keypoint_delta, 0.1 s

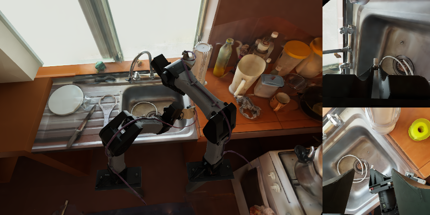R 72 673 530, 38 71 60, 81 7 -59, 74. L 37 849 512, 29 54 79, 23 76 -60, 9. Camera 1085, -2 86 52, 100 2 0

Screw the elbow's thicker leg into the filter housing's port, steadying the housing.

R508468501517462527527459520 L515483500515490501514507492
